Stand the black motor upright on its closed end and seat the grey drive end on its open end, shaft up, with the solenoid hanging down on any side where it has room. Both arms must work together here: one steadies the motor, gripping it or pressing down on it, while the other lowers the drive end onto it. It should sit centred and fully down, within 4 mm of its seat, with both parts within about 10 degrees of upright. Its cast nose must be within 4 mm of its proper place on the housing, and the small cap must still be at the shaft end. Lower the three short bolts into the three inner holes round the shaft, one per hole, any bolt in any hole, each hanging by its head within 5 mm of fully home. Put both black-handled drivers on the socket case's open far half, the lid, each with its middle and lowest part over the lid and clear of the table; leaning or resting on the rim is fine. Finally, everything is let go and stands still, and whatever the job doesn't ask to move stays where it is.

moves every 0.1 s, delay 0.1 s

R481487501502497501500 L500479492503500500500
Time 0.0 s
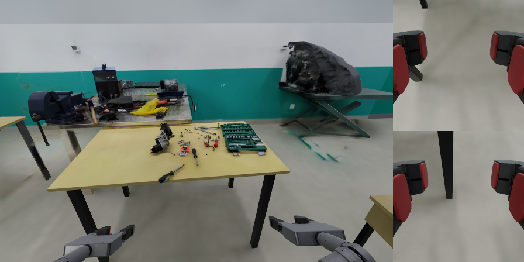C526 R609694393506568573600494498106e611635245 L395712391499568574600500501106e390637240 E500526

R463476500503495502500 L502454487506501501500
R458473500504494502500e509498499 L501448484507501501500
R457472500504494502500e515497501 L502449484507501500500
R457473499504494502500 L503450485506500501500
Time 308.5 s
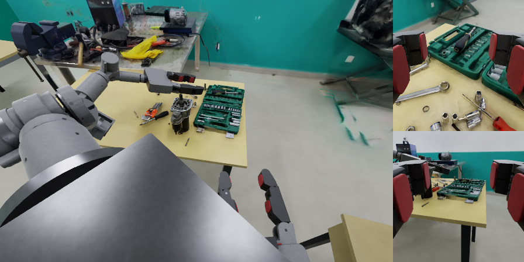C549 R534622308494497600600502506106e595633155 L496644462588534534535504406106e391606356 E546548

L487501495500499501500
L487499495500498501500
L490500496
L489502496
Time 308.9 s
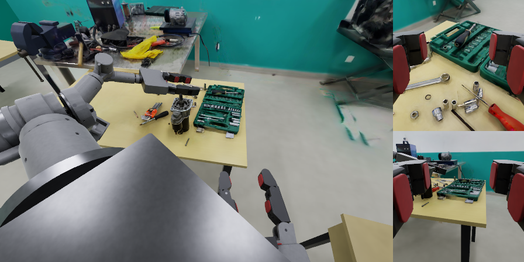C549 R534622308494497600600502506106e595633155 L491643459587535535536504407106e387606352 E546548

L488501495499499501500
L488501494499498501500
L487501494e495506488
L487501494500498501500
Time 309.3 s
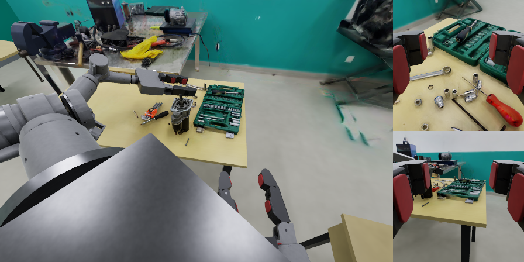C549 R534622308494497600600502506106e595633155 L486643457586536537538504408106e385607348 E546548

L488501494
L487502494499498501500
L490501495
L489501496500499501500
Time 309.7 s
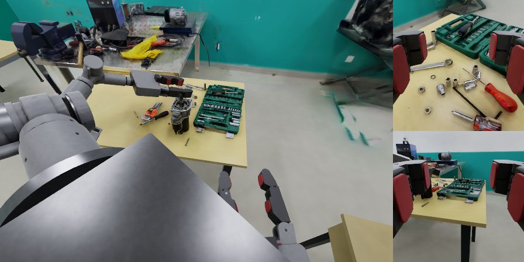C549 R534622308494497600600502506106e595633155 L480644455584537539540503409106e382609344 E546548

L488501494500498501500
L488502494
L487502494499499501500
L488501493500498501500
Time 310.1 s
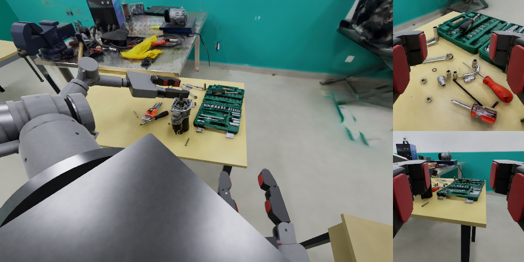C549 R534622308494497600600502506106e595633155 L475645453583538540543503410106e380610340 E546548

L488501494
L488501494499498501500
L489501495
L489501495
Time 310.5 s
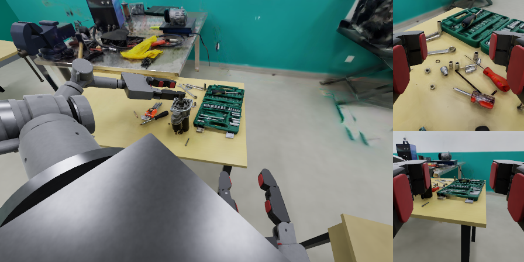C549 R534622308494497600600502506106e595633155 L470645450581540543545504411106e378610335 E546548

L489501494500499501500
L488502493500498501500
L487502494500498501500
L488501494500498501500
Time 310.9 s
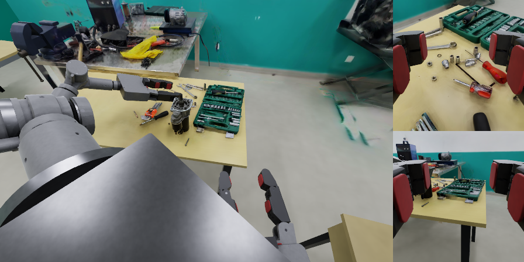C549 R534622308494497600600502506106e595633155 L465645448580541544547504412106e376611331 E546548

L488502494
L488502493499498501500
L492500495
L493504494
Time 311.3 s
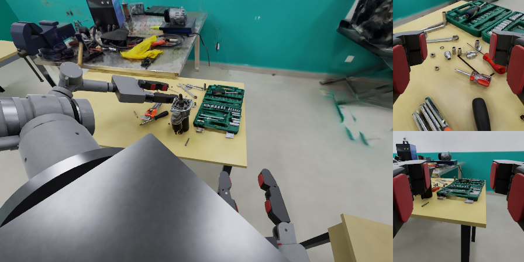C549 R534622308494497600600502506106e595633155 L460646446578542546549504413106e375611327 E546548

L493506492
L493507491500499501500
L493507491
L493507491
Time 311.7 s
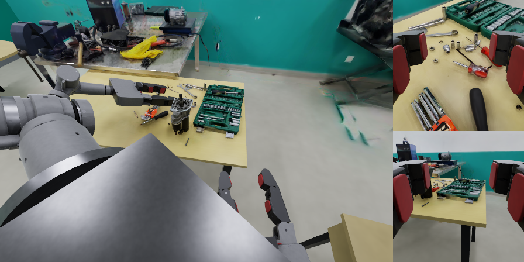C549 R534622308494497600600502506106e595633155 L457649442577543547550504413106e375613323 E546548

L494505492499499500500
L497503495
L499504496
L500505495
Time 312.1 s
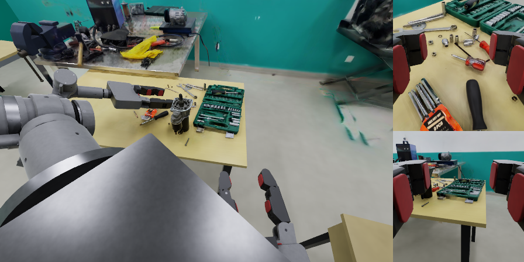C549 R534622308494497600600502506106e595633155 L455651439577544547551503414106e374614319 E546548

L500505495
L501505495
L501505496
L500504496
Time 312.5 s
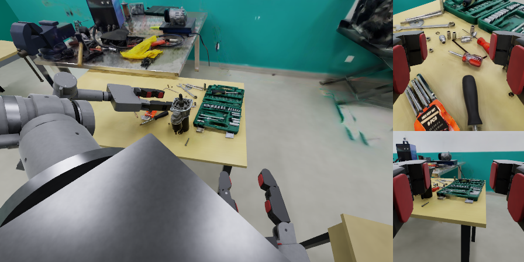C549 R534622308494497600600502506106e595633155 L455653437577543547551503414106e375615317 E546548

L500503497
L501503497
L501503497
L500503497
